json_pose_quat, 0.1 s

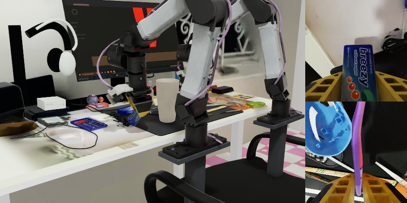R 289 -114 56, -4 2 -100, 25 -97 -3, 10. L 230 247 72, 13 -13 -98, 95 -27 16, 42. Camera -611 876 366, 75 -61 -24, -63 -77 0
{"right": {"position": [0.289, -0.114, 0.056], "rotation": [0.012, -0.992, -0.128, 0.021], "gripper": 0.010}, "left": {"position": [0.230, 0.247, 0.072], "rotation": [0.091, 0.796, 0.598, 0.013], "gripper": 0.042}}

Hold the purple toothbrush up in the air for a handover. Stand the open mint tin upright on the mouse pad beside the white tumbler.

{"right": {"position": [0.289, -0.114, 0.055], "rotation": [0.012, -0.991, -0.128, 0.022], "gripper": 0.000}, "left": {"position": [0.213, 0.209, 0.075], "rotation": [0.192, 0.732, 0.639, -0.135], "gripper": 0.039}}
